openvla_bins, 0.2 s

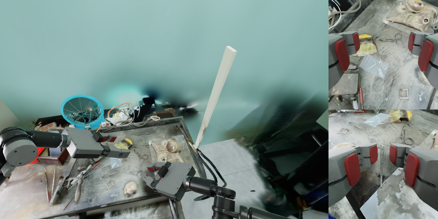R -91 313 786, -68 14 72, 57 -52 63, 31. L -221 182 787, 50 25 83, 66 51 -55, 106. Base. Camera 787, 0 -75 -66

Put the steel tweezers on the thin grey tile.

127 129 129 130 128 128 79 128 128 128 128 128 128 255 128 128 128
